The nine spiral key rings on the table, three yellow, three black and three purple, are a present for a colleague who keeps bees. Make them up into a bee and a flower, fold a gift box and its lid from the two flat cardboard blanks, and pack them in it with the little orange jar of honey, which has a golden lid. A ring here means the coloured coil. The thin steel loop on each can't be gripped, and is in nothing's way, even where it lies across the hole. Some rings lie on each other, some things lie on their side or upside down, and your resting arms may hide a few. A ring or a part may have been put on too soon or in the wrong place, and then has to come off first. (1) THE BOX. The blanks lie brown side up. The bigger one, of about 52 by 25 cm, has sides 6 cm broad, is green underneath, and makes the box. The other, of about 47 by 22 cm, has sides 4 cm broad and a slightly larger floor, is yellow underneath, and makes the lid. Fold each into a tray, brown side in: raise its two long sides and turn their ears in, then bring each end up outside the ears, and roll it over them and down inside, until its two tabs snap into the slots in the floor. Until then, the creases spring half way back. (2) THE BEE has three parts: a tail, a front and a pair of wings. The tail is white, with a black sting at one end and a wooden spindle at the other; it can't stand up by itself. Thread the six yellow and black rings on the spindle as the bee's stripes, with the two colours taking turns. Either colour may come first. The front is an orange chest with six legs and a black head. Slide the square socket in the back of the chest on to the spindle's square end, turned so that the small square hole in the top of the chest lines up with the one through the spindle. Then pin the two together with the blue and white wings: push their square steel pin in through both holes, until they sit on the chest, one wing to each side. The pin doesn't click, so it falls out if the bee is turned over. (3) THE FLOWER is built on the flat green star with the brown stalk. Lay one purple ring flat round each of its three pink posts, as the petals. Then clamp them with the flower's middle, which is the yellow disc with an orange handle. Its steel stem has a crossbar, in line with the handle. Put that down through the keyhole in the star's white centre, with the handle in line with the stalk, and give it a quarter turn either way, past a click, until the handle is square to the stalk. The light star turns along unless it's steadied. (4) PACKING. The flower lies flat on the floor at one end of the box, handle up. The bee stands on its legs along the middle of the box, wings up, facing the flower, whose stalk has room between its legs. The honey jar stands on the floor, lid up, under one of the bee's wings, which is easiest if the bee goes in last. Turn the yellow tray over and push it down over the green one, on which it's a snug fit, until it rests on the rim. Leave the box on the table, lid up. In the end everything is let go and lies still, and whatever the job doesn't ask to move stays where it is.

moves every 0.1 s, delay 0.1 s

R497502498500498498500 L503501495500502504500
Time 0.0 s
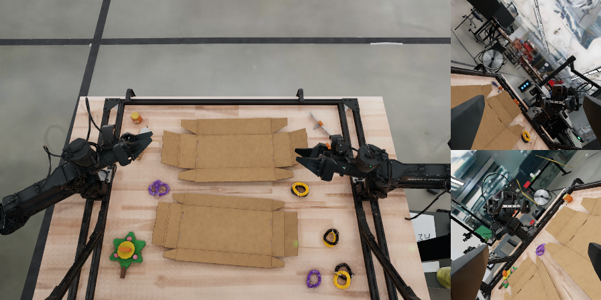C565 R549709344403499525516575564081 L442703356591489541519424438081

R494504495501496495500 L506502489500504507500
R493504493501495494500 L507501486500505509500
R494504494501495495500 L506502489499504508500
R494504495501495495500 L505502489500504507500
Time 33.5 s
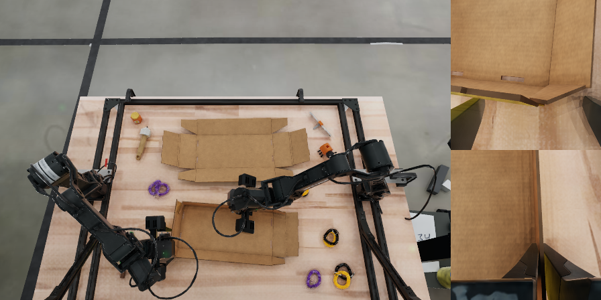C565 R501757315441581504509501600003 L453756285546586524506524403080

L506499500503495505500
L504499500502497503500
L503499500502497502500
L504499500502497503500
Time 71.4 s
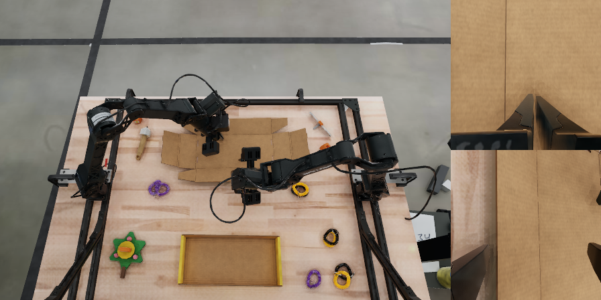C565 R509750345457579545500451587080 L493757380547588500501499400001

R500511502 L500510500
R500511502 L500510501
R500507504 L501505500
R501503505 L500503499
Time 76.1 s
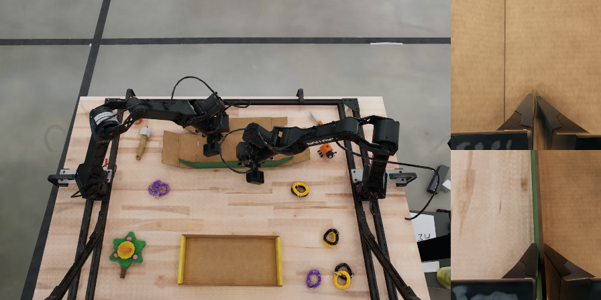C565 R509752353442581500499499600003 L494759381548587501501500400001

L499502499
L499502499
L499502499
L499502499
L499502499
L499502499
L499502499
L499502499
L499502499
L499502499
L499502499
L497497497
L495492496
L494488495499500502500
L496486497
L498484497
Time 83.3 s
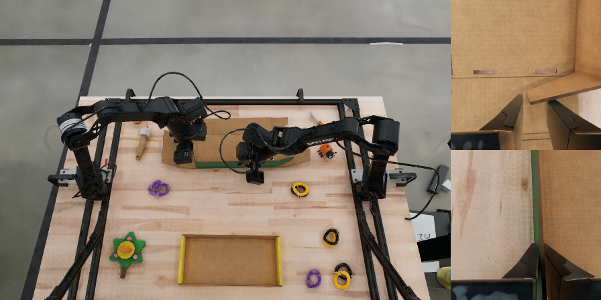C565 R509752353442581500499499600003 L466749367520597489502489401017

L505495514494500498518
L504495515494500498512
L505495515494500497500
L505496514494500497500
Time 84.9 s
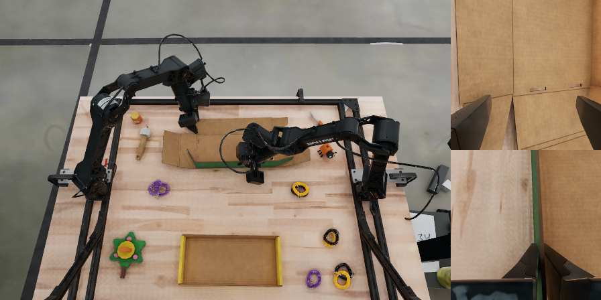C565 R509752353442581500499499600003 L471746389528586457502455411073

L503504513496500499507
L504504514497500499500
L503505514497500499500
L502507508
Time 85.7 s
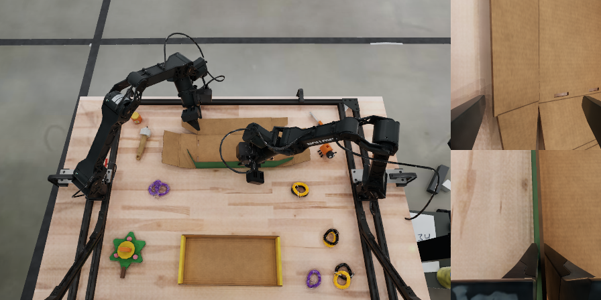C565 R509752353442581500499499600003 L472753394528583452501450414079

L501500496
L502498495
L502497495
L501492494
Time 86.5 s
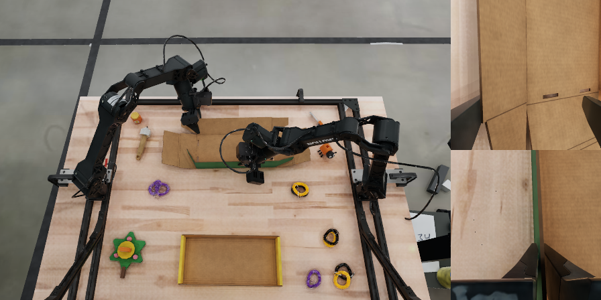C565 R509752353442581500499500600003 L472749389528583452501450413079

L501492488
L501492487
L500495487502500500500
L501497486504500499500
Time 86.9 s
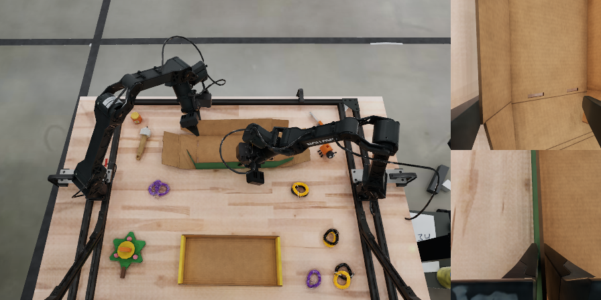C565 R509752352442581499498500600003 L472747385528583453501450413079

L500499486505500500500
L494499493503500499500
L488499500
L485499502
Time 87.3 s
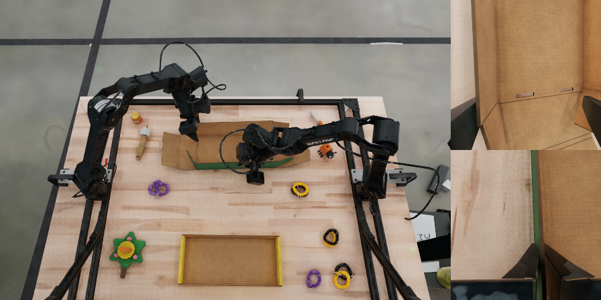C565 R509752352442581499498500600003 L470747381528585456501454411080

L487499502
L487499502
L488498503
L492498502
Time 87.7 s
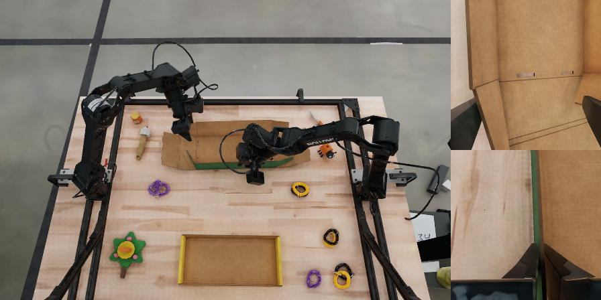C565 R509752352442581499498500600003 L464747382528585456501453411080

L496498497
L498496494
L498496493
L498496494
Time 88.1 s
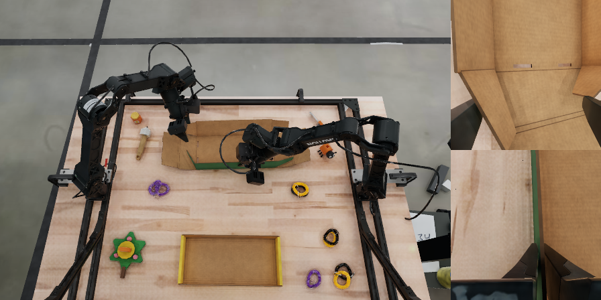C565 R509752352442581499498500600003 L462747380528585456500454411080

L499497495
L500497496
L503497497
L504497497
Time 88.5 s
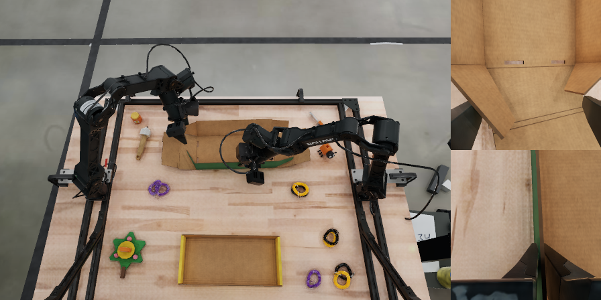C565 R509752352442581499498500600003 L462746378528585456501454411080

L505497497
L505497498
L505497498
L505497498
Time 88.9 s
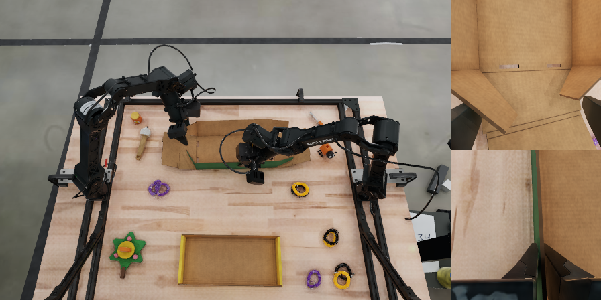C565 R509752352442581499498500600003 L463746376528585456501454411080

L505497498
L505497498
L505497497
L505496497
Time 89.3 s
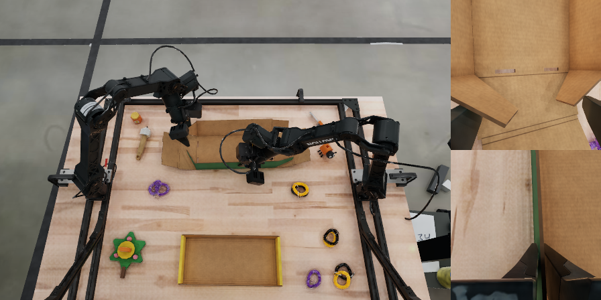C565 R509752352442581499498500600003 L464746375528585456501454411080

L505496498
L504497500
L502498501
hold
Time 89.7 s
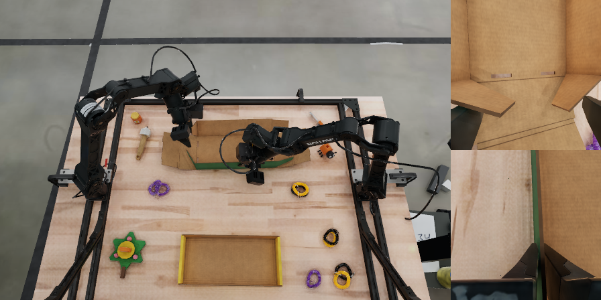C565 R509752352442581499498500600003 L465745374528585456501454411080

L501498501
L501498501
L501498500
L502498500
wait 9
L494500502501499500500
L488500505503499499500
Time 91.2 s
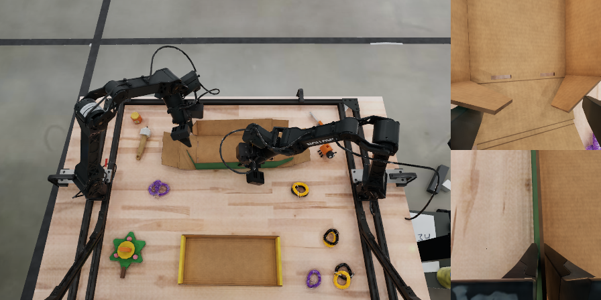C565 R509752352442581499498500600003 L465745374529585456500454411080

L486500506504499498500
L486500506504499498500
L486500506504499498500
L489500505504499498500
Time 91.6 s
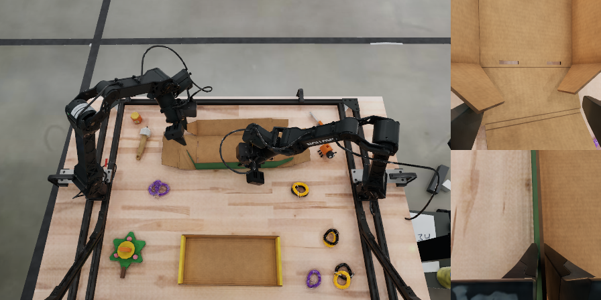C565 R509752352442581499498500600003 L460744377532587461501459409080

L489500505504499498500
L487500505504499498500
L486500505504500498500
L486500506504499498500
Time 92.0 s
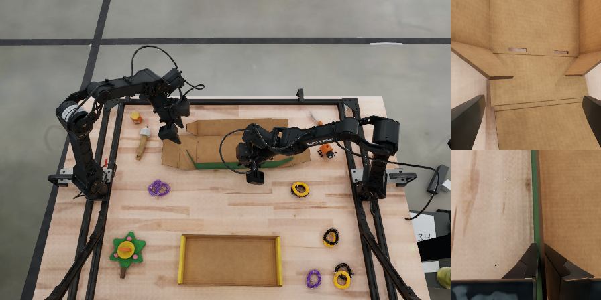C565 R509752352442581499498500600003 L455744379535587467502464407080

L486500506504499498500
L488500505503499499500
L488500505503500499500
L487500505504500498500
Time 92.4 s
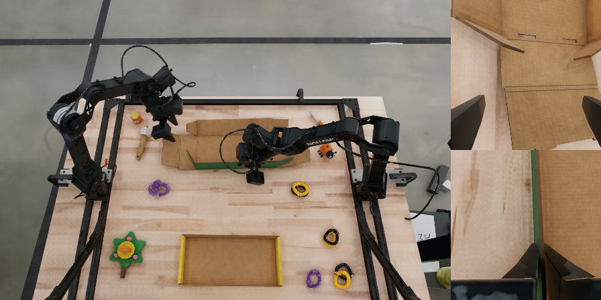C565 R509752352442581499498500600003 L450744381537588471502468405080

L486500506504499498500
L486500506504499498500
L486499506504499498500
L489500504504500498500
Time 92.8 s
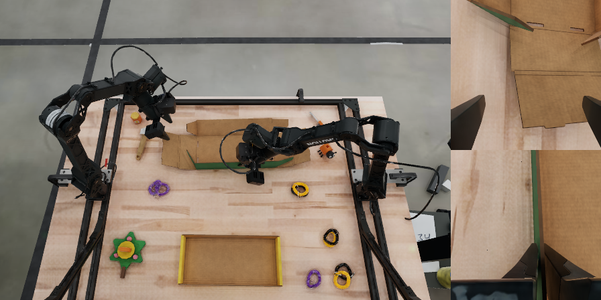C565 R509752352442581499498500600003 L445744383541588476502473404080

L490501505507500496500
L489503505510499495500
L488504506512499494500
L489503505512499494500
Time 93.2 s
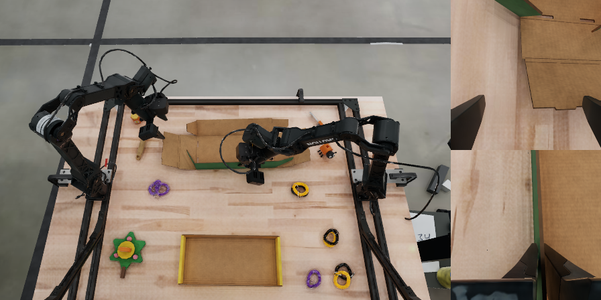C565 R509752352442581499498500600003 L440745385547588488502485401080

L488503506512499494500
L488503506512500494500
L494508503507500494500
L500513500502500494500
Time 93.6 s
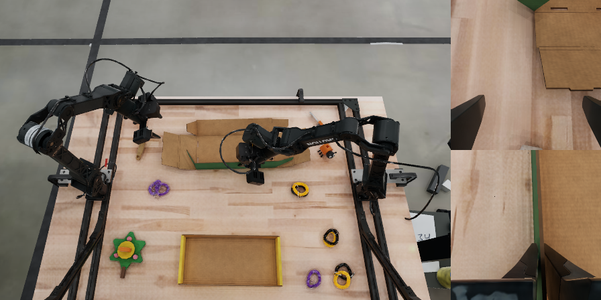C565 R509752352442581499498500600003 L436746387554584501502500400080

L503514499500500495500
L506512500500500495500
L509510500500500494500
L509508500500501495500
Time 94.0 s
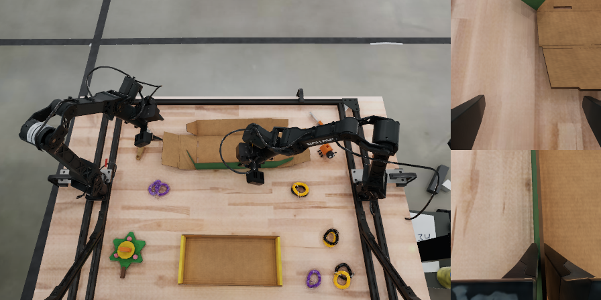C565 R509752352442581499498500600003 L438751387561580501502500400080

L507499500
L507491500
L508487500
L507489500
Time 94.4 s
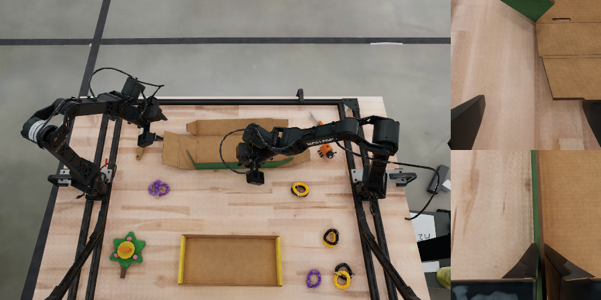C565 R509752352442581499498500600003 L441749387562578500501500400080

L506489500
L507488500
L508487500
L507488501
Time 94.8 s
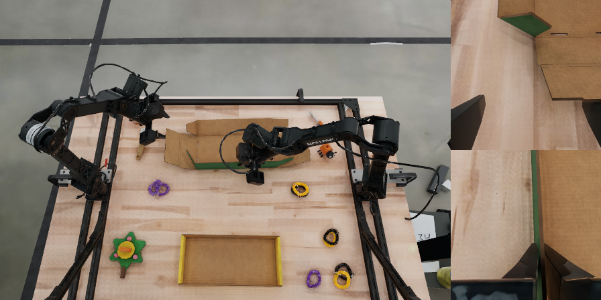C565 R509752352442581499498500600003 L444744387562578500501500400080

L507490500
L510490500
L511490500
L508492501
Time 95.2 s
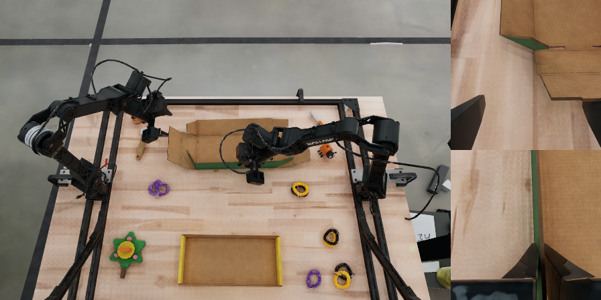C565 R509752352442581499498500600003 L448741387562578500501500400080

L508493500
L510491500
L511490500
L508493500
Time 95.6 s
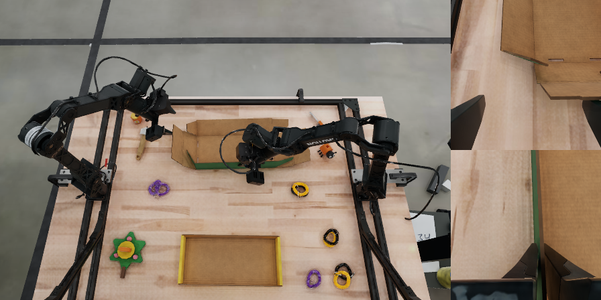C565 R509752352442581499498500600003 L452737387562578500501500400080

L505503501499500500500
L504511501498501500500
L504515500
L504515500498502500500
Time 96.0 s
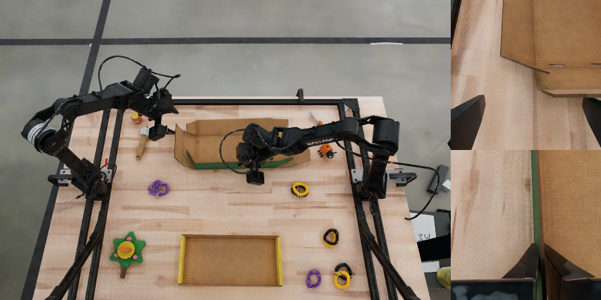C565 R509752352442581499498500600003 L453740387562579499501498400080

L504515500497502500500
L502509500
L503509500
L504512500498501500500
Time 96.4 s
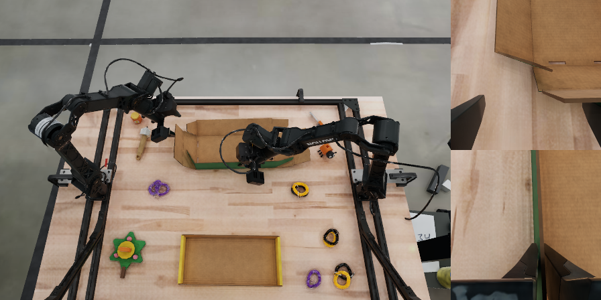C565 R509752352442581499498500600003 L454744387562578496499495400080

L504515500497502500500
L504515500497502500500
L504514501
L503509500
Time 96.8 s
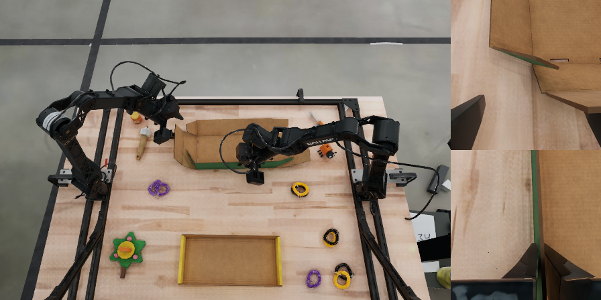C565 R509752352442581499498500600003 L456750387562578492497491400080

L503505500498501501500
L504504500497502502500
L506504500497503503500
L506505500497502503500
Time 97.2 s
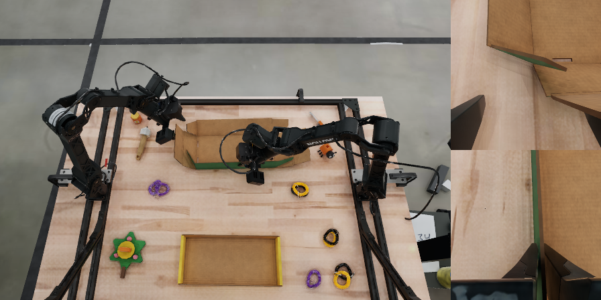C565 R509752352442581499498500600003 L458752387560579488496488401080

L507502500496503504500
L508499500496504505500
L509497500496505505500
L508498499496505505500
